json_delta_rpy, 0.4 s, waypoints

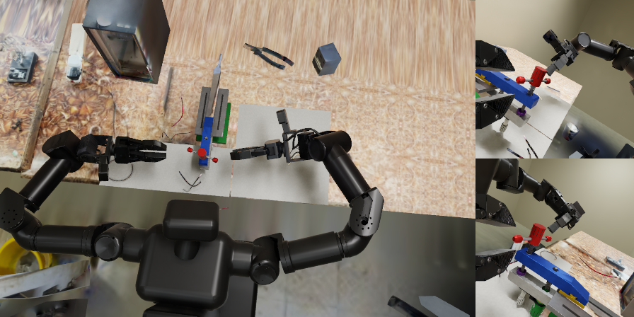R 344 -93 221, -19 94 -26, 48 -14 -87, 33. L 323 156 217, 14 -97 -20, -49 10 -87, 33. Camera -20 -146 1445, 28 3 -96, 13 -99 0

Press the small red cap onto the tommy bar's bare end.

{"right": {"position": {"x": 2.8, "y": -7.4, "z": 2.7}, "rotation": {"roll": 0.0, "pitch": -0.1, "yaw": -0.3}, "grip": 0.33}, "left": {"position": {"x": 0.7, "y": 2.3, "z": 0.5}, "rotation": {"roll": 0.0, "pitch": -0.1, "yaw": 0.2}, "grip": 0.33}}
